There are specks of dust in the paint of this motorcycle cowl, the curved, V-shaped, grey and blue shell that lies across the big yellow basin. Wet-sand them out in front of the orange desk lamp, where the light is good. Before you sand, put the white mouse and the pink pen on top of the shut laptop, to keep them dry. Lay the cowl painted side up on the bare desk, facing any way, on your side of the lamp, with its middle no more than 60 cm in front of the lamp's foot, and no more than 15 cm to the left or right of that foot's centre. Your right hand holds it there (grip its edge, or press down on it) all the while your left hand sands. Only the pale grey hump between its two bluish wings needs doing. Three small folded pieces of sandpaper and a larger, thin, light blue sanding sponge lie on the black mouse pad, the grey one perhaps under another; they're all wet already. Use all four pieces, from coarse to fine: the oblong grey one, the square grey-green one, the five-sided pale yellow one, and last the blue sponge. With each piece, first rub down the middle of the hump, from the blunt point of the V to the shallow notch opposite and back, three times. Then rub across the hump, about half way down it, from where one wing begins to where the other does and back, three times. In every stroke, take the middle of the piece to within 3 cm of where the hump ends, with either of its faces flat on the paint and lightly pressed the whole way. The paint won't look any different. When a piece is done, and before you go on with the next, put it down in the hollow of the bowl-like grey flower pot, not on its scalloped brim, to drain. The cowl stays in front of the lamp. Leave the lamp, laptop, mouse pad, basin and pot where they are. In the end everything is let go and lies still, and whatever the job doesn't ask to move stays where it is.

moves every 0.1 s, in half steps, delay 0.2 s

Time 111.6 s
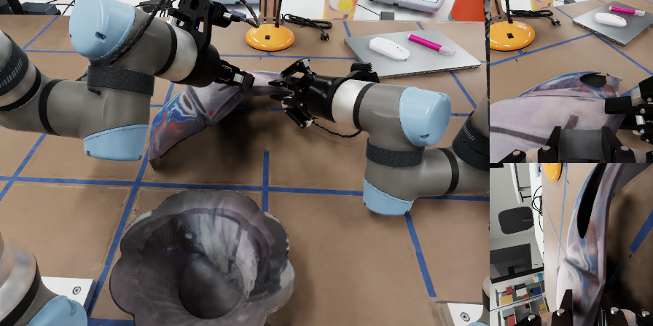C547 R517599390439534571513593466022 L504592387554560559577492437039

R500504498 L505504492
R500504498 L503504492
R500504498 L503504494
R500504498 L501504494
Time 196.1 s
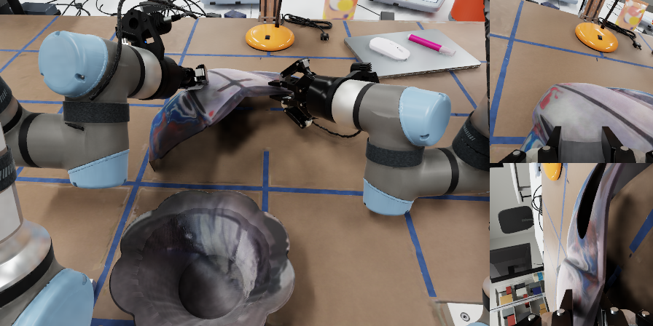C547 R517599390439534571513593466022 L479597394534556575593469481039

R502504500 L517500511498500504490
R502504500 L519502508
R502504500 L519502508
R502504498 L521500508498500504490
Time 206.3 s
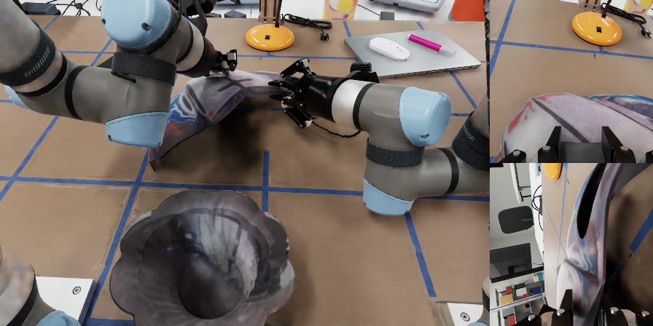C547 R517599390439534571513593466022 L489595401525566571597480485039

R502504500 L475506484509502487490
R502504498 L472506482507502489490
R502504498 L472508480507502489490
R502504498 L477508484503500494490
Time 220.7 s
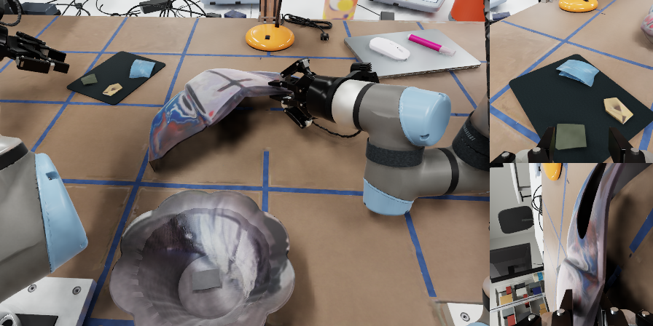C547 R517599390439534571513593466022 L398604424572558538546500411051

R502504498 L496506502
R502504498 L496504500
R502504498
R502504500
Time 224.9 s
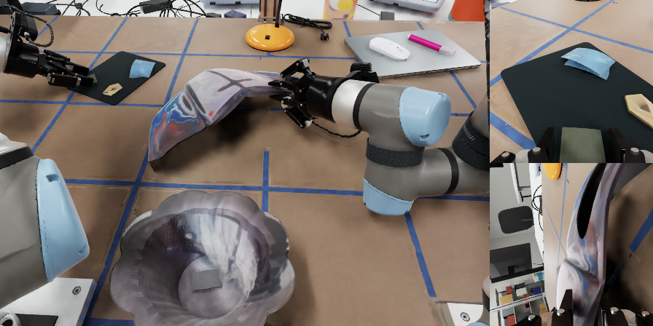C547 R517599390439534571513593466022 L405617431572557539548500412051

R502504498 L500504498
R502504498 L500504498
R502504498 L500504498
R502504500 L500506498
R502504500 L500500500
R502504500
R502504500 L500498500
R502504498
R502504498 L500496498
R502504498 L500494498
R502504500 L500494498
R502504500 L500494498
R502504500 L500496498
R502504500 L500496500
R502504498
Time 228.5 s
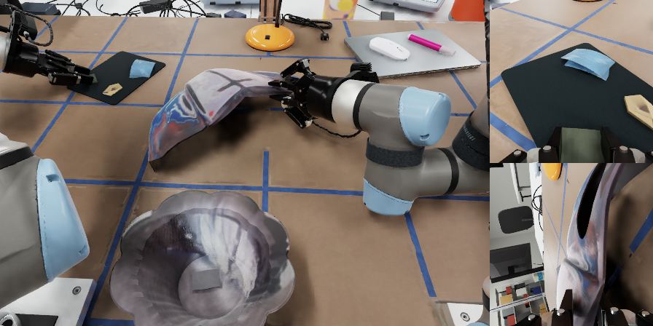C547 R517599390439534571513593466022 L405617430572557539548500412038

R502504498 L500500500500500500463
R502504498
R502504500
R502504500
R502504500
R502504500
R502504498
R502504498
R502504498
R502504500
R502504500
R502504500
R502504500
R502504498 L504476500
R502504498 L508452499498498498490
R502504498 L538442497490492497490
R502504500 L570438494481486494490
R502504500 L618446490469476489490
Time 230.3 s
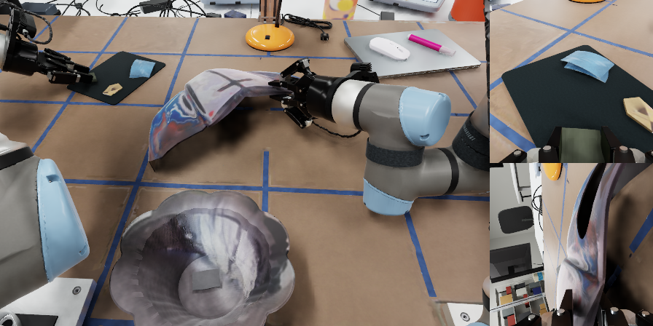C547 R517599390439534571513593466022 L406615430572557539548499412038

R502504500 L657454487459468485490
R502504500 L687458484450462484490
R502504498 L707462481444458483490
R502504498 L717462480442456481490
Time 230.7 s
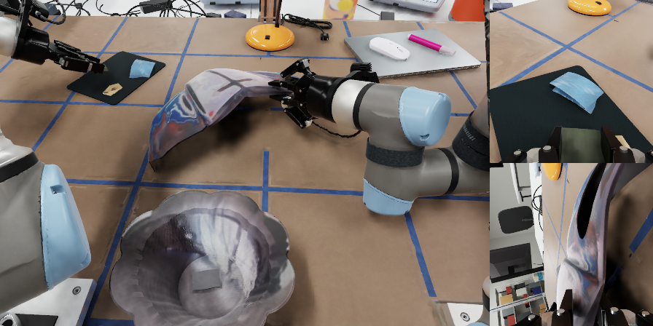C547 R517599390439534571513593466022 L418608430571559539555487418038

R502504498 L721464479440456481490
R502504500 L721464479440456481490
R502504500 L721464479440456481490
R502504500 L703470477446460482490
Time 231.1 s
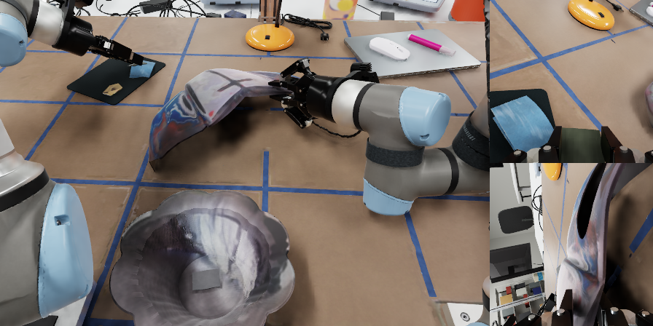C547 R517599390439534571513593466022 L443604428569563536567464435038

R502504500 L685476476452462484490
R502504498 L642494474465472489490
R502504498 L608508473475480492490
R502504498 L570518474486488495490
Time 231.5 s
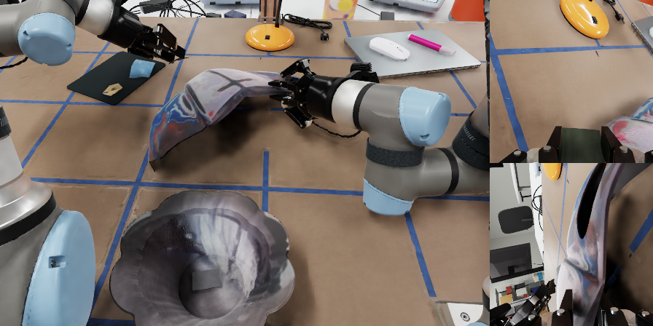C547 R517599390439534571513593466022 L468600425568566533573447457038

R502504500 L546524476492494497490
R502504500 L527520482
R502504500 L515514489
R502504500 L507510493
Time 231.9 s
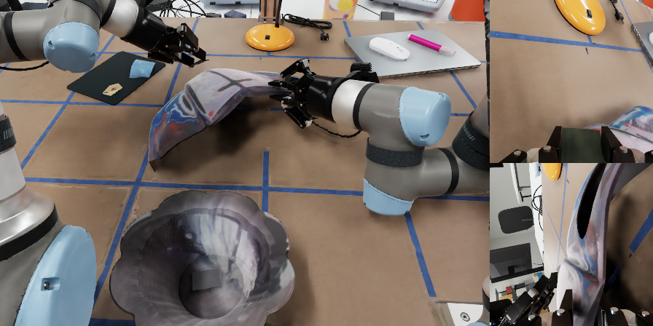C547 R517599390439534571513593466022 L478601422567566532574442466038

R502504498 L504506496
R502504498 L502504498
R502504498 L502502498
R502504500
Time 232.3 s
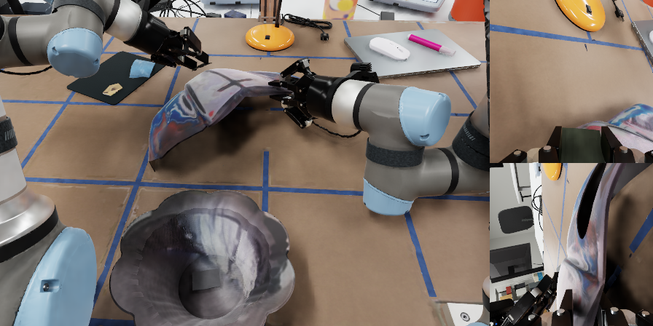C547 R517599390439534571513593466022 L479603421567566532574441467038

R502504500
R502504500
R502504500
R502504498 L500502500
R502504498
R502504498 L502502500
R502504500 L502502498
R502504500 L502504498
R502504500 L502504498
R502504500 L502504498
R502504498
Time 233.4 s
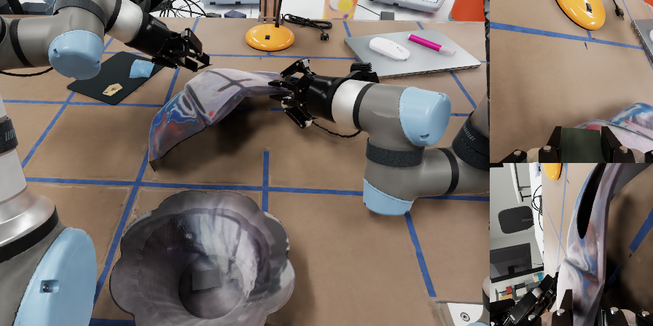C547 R517599390439534571513593466022 L479603421567566532574441467038

R502504498
R502504498 L500502498
R502504500 L500502498
R502504500 L502504498
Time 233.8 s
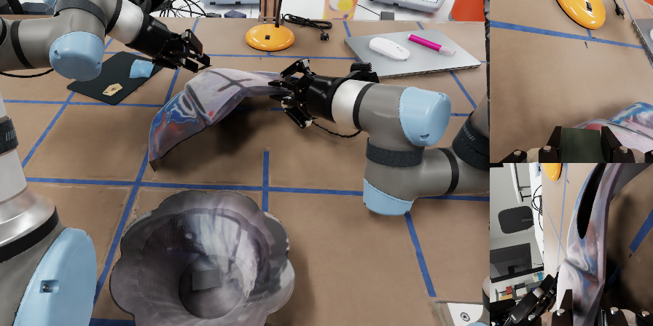C547 R517599390439534571513593466022 L480604420567566532574441467038

R502504500 L502504498
R502504500 L502504498
R502504498
R502504498
R502504498 L502502498
R502504500 L502502498
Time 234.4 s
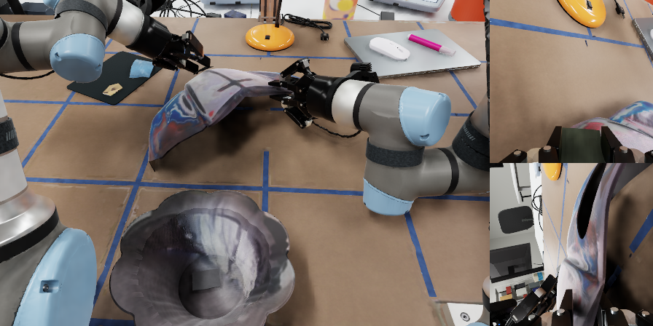C547 R517599390439534571513593466022 L480604420567566532574441467038

R502504500 L502504498
R502504500 L502504498
R502504500 L502504498
R502504498 L500500500
R502504498
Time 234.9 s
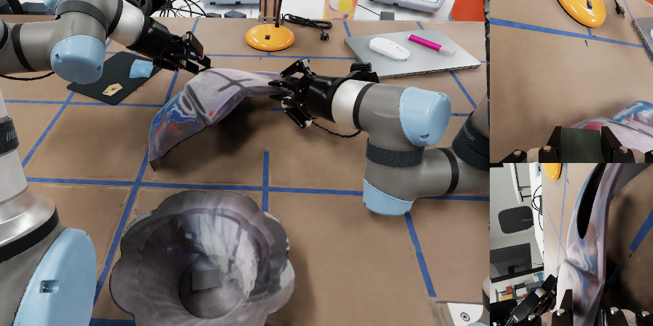C547 R517599390439534571513593466022 L480605420567566532574441467038

R502504498 L500498500
R502504500 L498496502
R502504500 L498496502
R502504500 L496494502
R502504500 L496492504
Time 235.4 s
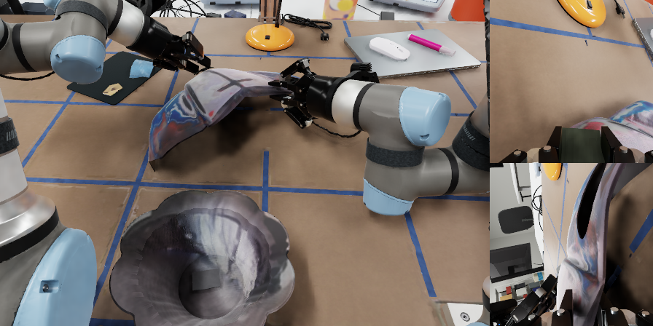C547 R517599390439534571513593466022 L480605420567566532574441467038

R502504498 L496492504
R502504498 L497492506
R502504498 L498490502504500502490
R502504500 L500488500506500503490
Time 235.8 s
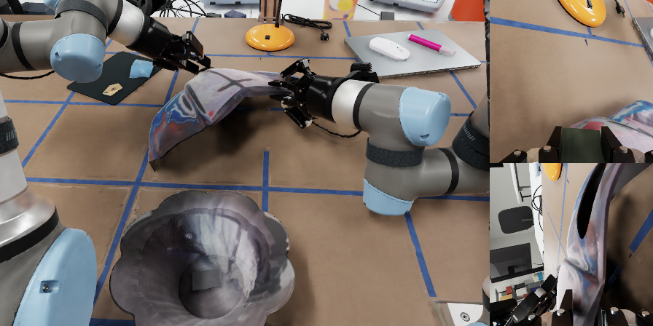C547 R517599390439534571513593466022 L480604420567567532574441467038

R502504500 L505484494510500505490
R502504500 L509484485513500507490
R502504500 L511486485511500507490
R502504498 L513486483513500509490
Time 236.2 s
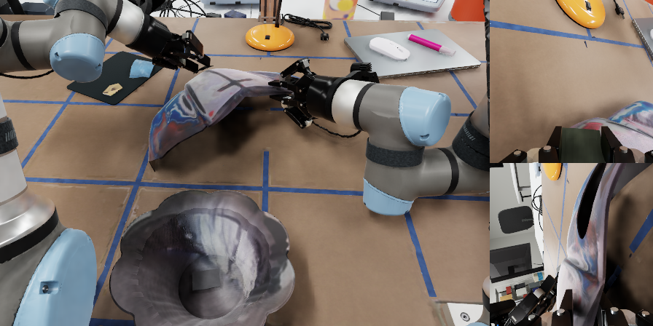C547 R517599390439534571513593466022 L480604420567567533574443466038

R502504498 L513486483513500509490
R502504498 L511488485511500507490
R502504500 L513486483513500509490
R502504500 L512486481515500509490
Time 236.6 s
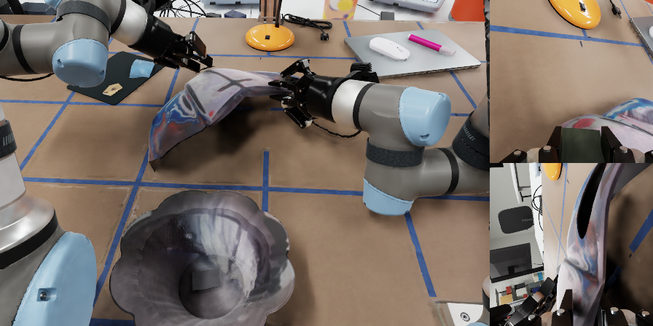C547 R517599390439534571513593466022 L481602418564567536576447463038

R502504500 L514484479517500511490
R502504500 L516484479517500513490
R502504498 L513486483513500509490
R502504498 L515486483513502509490
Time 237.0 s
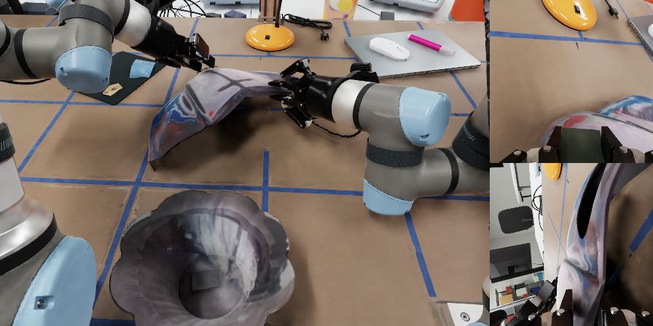C547 R517599390439534571513593466022 L483601416562567541578452460038

R502504498 L514486481513502509490
R502504500 L513490483511502507490
R502504500 L514490481513500509490
R502504500 L514490481513500509490
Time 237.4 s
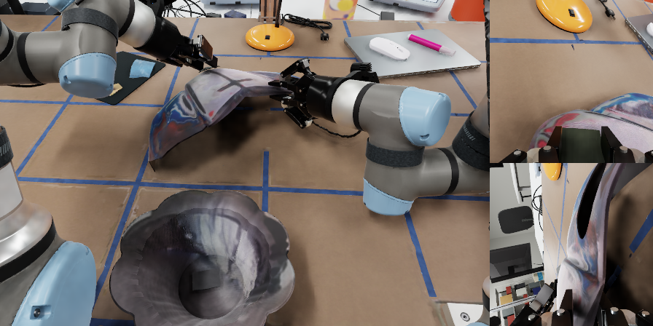C547 R517599390439534571513593466022 L484599414559567544580458458038

R502504500 L513490483511500507490
R502504498 L514490481511500507490
R502504498 L514490479511500507490
R502504498 L514490481511500507490
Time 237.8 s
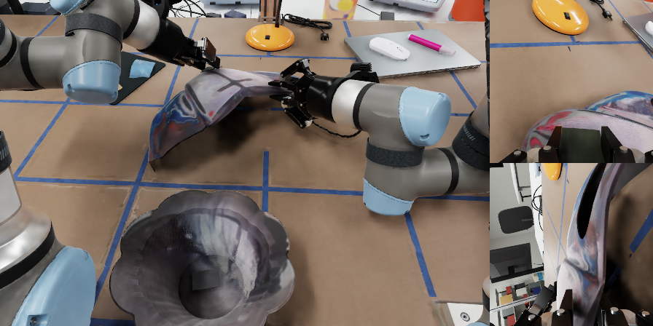C547 R517599390439534571513593466022 L486598412557567548582463455038

R502504500 L514490479511500507490
R502504500 L516490477511502507490
R502504500 L516490477509502507490
R502504500 L516490477508502505490
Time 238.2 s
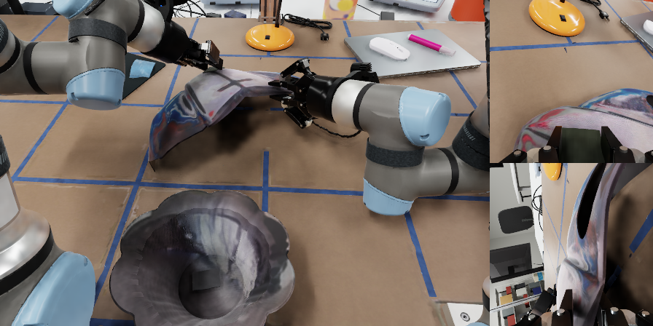C547 R517599390439534571513593466022 L487597409555567551583467454038

R502504498 L518490474508500505490
R502504498 L518490474508500505490
R502504498 L516492479506500505490
R502504500 L516492477506500505490
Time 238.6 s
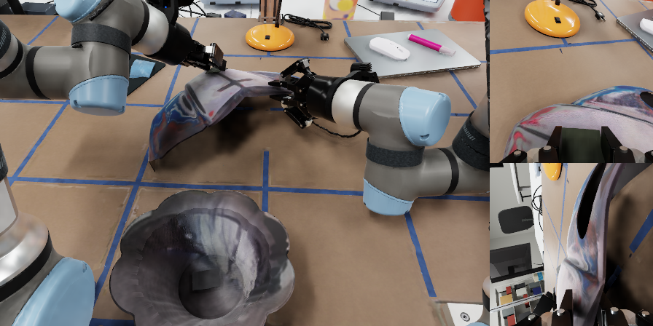C547 R517599390439534571513593466022 L489596407553566553583472452038

R502504500 L516492477506500505490
R502504500 L516492477508500505490
R502504500 L516492479508500505490
R502504498 L516492477508502505490
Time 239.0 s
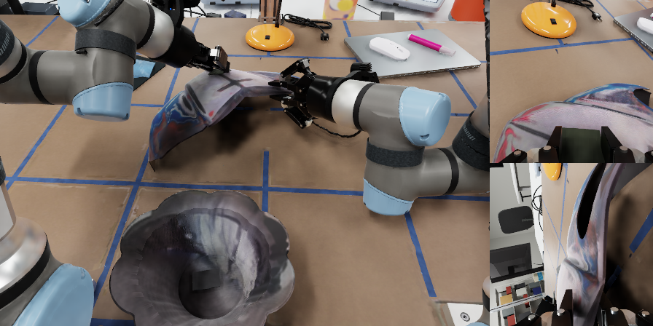C547 R517599390439534571513593466022 L491595404551566555584475452038

R502504498 L516492477506502505490
R502504498 L518492474506502505490
R502504500 L516492477506500503490
R502504500 L516492475506500503490
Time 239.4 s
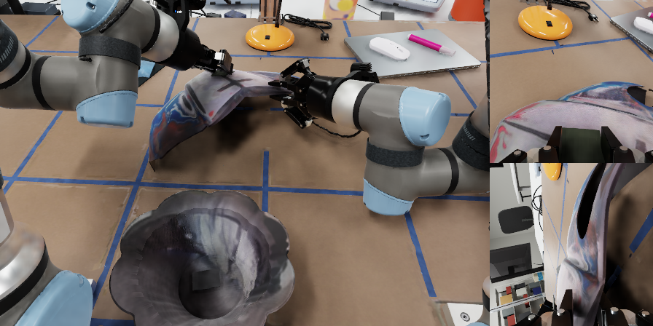C547 R517599390439534571513593466022 L493595401550565557584478451038

R502504500 L518492474
R502504500 L518492474
R502504498 L518492474504500504490
R502504498 L514494479
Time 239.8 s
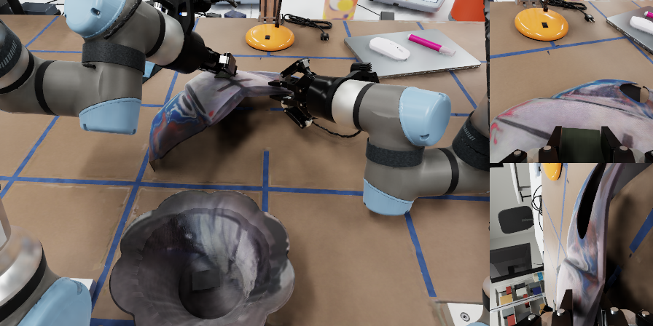C547 R517599390439534571513593466022 L495594399549564559585481450038

R502504498 L514494479
R502504500 L516494479504500504490
R502504500 L516494477
R502504500 L516494477
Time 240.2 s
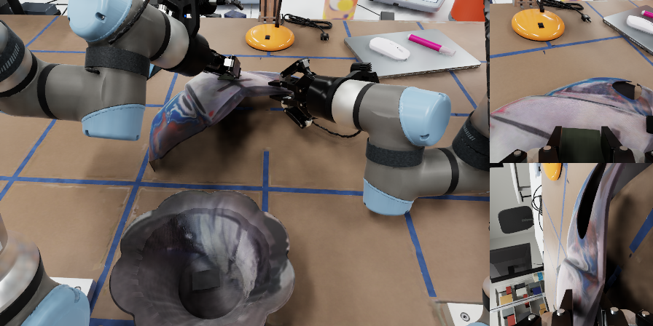C547 R517599390439534571513593466022 L497593396548564560585483450038

R502504500 L516494479504500504490
R502504498 L514494479506502503490
R502504498 L514494481506502503490
R502504498 L513494483506502503490
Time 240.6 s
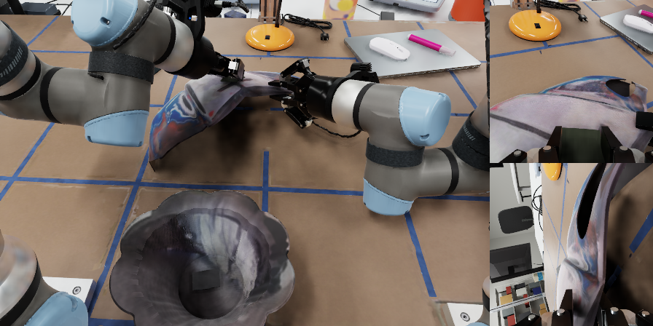C547 R517599390439534571513593466022 L499593393547564561585485450038

R502504500 L511496485506500503490
R502504500 L511496485506500503490
R502504500 L509496487506500503490
R502504500 L509498487506500503490
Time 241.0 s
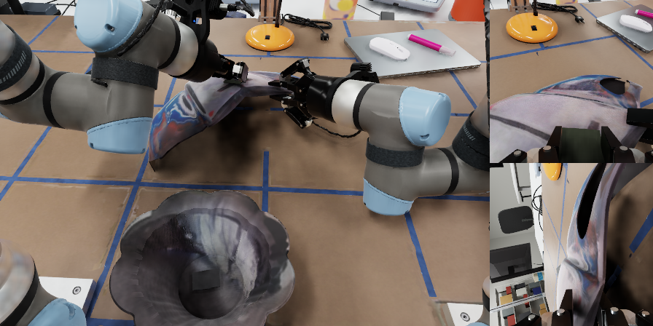C547 R517599390439534571513593466022 L500592391547563562585487449038

R502504498 L507498489504500504490
R502504498 L507498489
R502504498 L505500492504500504490
R502504500 L505500492
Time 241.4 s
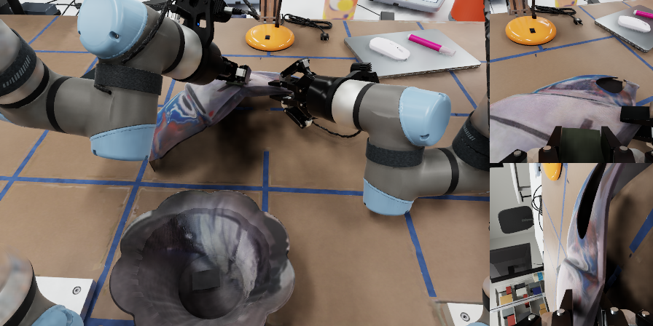C547 R517599390439534571513593466022 L501592389546562564585490449038

R502504500 L505498492
R502504500 L505500494504500502490
R502504500 L505500494
R502504498 L505500494502500502490
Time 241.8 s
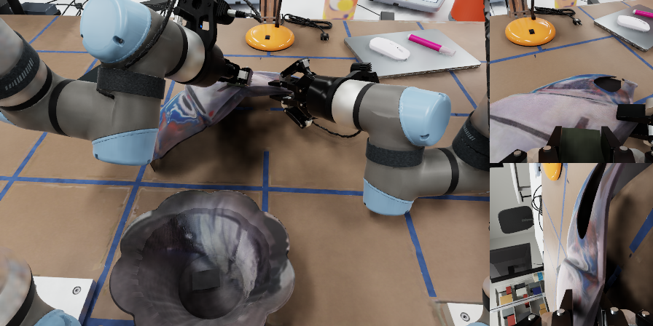C547 R517599390439534571513593466022 L502592388545561565585492449038

R502504498 L505500494
R502504498 L505500494502500504490
R502504500 L505500494
R502504500 L505500492
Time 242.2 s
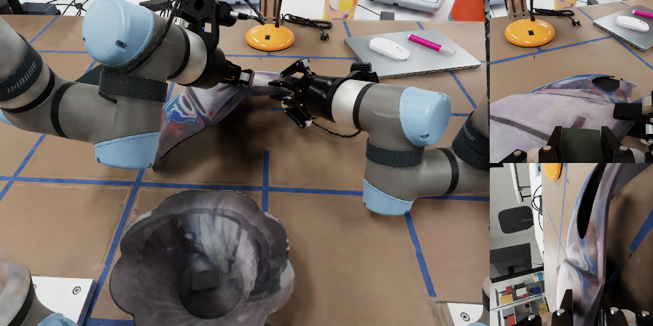C547 R517599390439534571513593466022 L503592388545561566585493449038

R502504500 L505500492502500502490
R502504500 L503500494
R502504498 L504500496
R502504498
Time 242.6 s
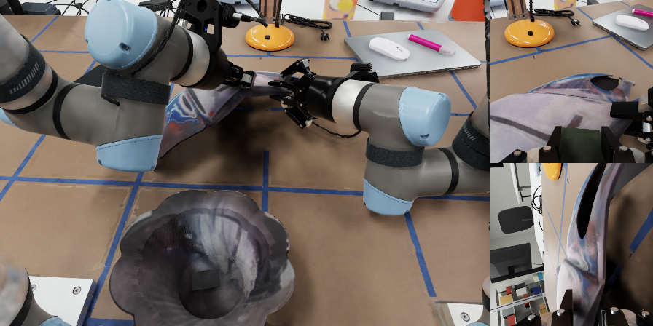C547 R517599390439534571513593466022 L503592387544561566586494449038

R502504498
R502504500
R502504500
R502504500
R502504500
R502504498 L500502500
R502504498
R502504498
R502504500
R502504500
R502504500 L496502502502500502490
R502504500 L494502504
R502504498 L493500509504500504490
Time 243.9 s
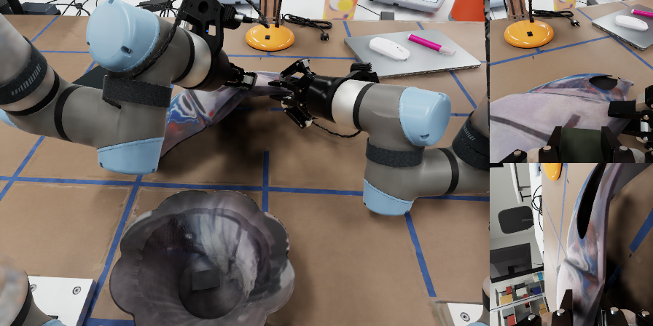C547 R517599390439534571513593466022 L504592386544560567586495449038

R502504498 L489500511
R502504498 L487500515
R502504500 L483500517500500500490
R502504500 L484500519498500498490
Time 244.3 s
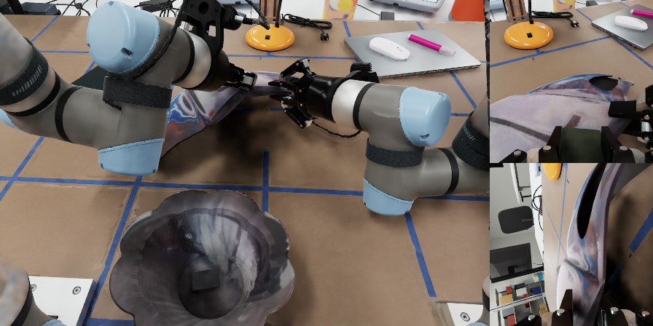C547 R517599390439534571513593466022 L503592387544560567585496448038

R502504500 L485500517496500496490
R502504500 L485502517494500497490
R502504498 L483502517494498497490
R502504498 L484502519494498497490
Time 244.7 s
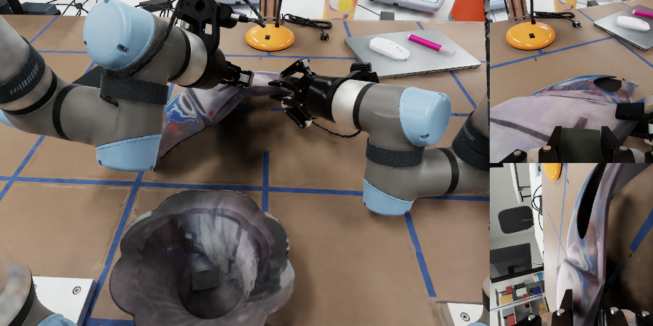C547 R517599390439534571513593466022 L502592388544560566585495448038

R502504498 L484502519494498497490
R502504498 L484502519494498497490
R502504500 L484502519494498497490
R502504500 L483502517494498497490
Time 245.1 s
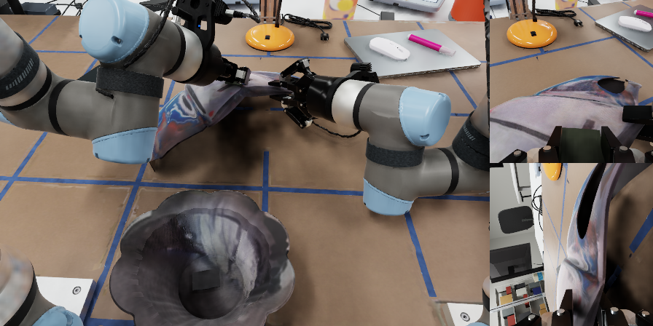C547 R517599390439534571513593466022 L501592390545561565585492448038

R502504500 L483500517
R502504500 L485500517
R502504498 L485500517
R502504498 L485500517498500498490
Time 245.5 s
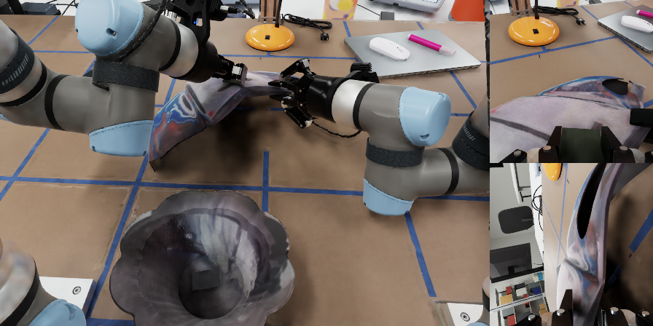C547 R517599390439534571513593466022 L499592392546562564585490449038

R502504498 L486500519
R502504500 L488502519
R502504500 L488502519498500498490
R502504500 L488502519
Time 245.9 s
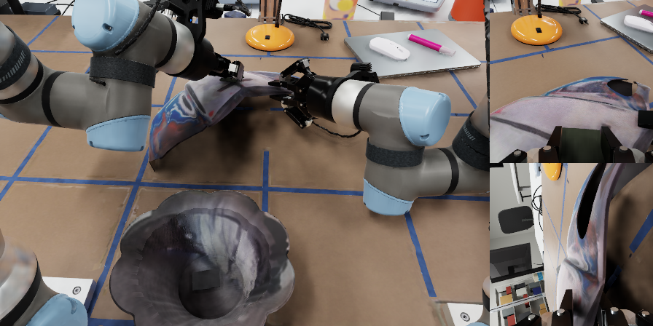C547 R517599390439534571513593466022 L498592394546563563585489449038

R502504500 L487502517
R502504498 L487502517498500498490
R502504498 L487502517
R502504498 L488502519
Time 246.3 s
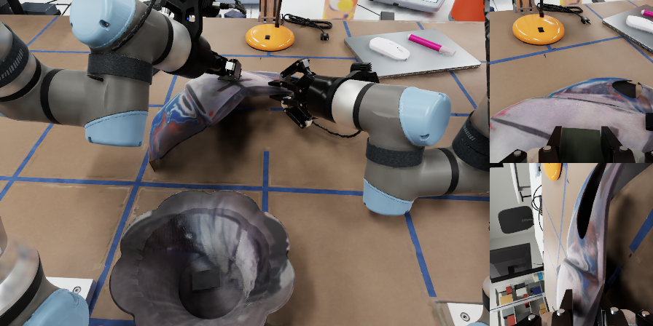C547 R517599390439534571513593466022 L497593396547563562585488449038

R502504500 L486502519498500498490
R502504500 L486502521498498498490
R502504500 L484504521496498496490
R502504500 L482504524
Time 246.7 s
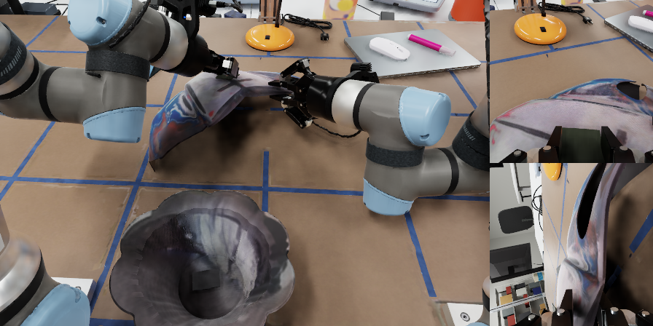C547 R517599390439534571513593466022 L495593397547563562585486449038

R502504498 L480506526494500497490
R502504498 L482506526496500496490
R502504498 L480506526496500496490
R502504500 L480506528496500496490
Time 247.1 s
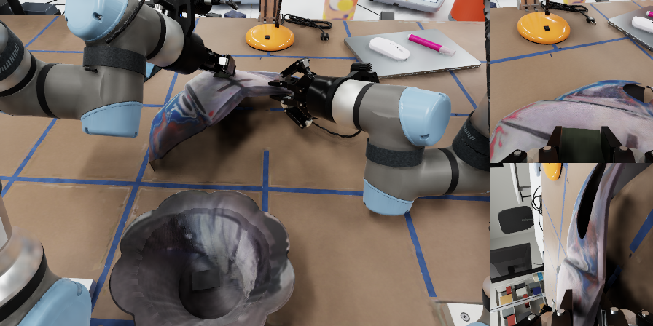C547 R517599390439534571513593466022 L494594400548564560585484449038

R502504500 L480506528494500497490
R502504500 L482506524
R502504498 L482506526496498496490
R502504498 L482506526496498496490
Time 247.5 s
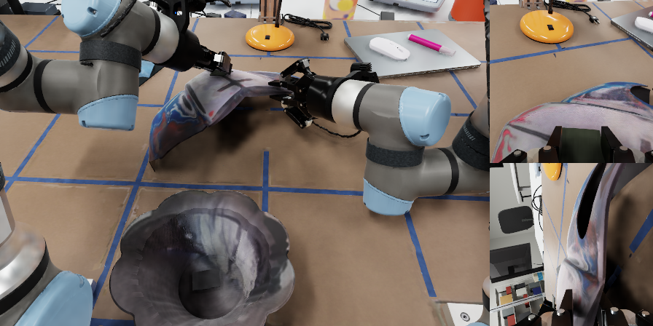C547 R517599390439534571513593466022 L492595403549564559584482449038

R502504498 L480506526496498496490
R502504500 L484506521
R502504500 L484506521496500496490
R502504500 L482506524494500497490
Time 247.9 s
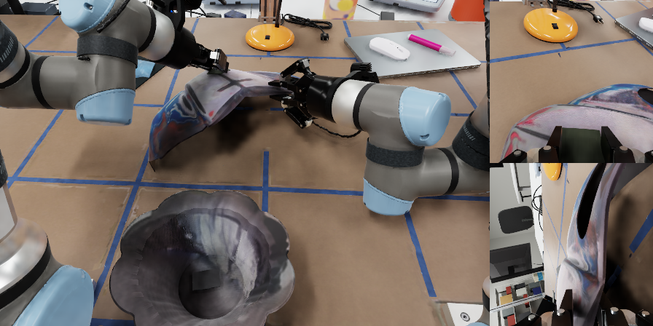C547 R517599390439534571513593466022 L490596405550565558584479450038

R502504500 L484506521494500497490
R502504498 L482508524492500495490
R502504498 L482508526492500495490
R502504498 L484506521492500495490
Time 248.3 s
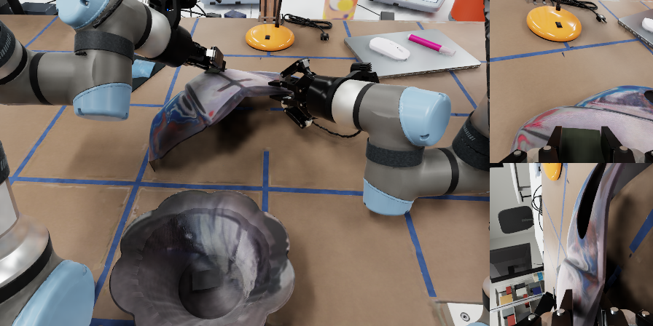C547 R517599390439534571513593466022 L488597408551565556584477451038

R502504500 L482508524491498493490
R502504500 L482508524489498493490
R502504500 L486508519491498493490
R502504500 L484508521489498493490
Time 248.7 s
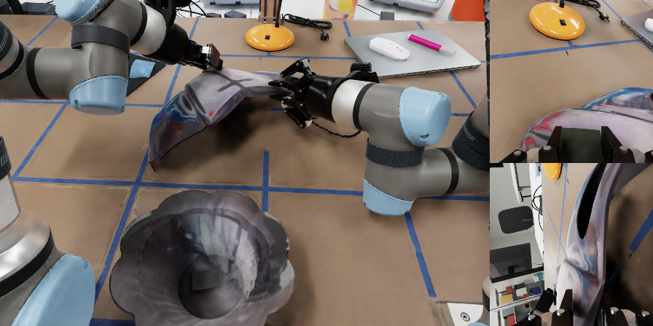C547 R517599390439534571513593466022 L487598410553566554583473452038

R502504498 L484510521487500491490
R502504498 L485508517489500493490
R502504498 L485508517489500493490
R502504500 L486508519489500493490
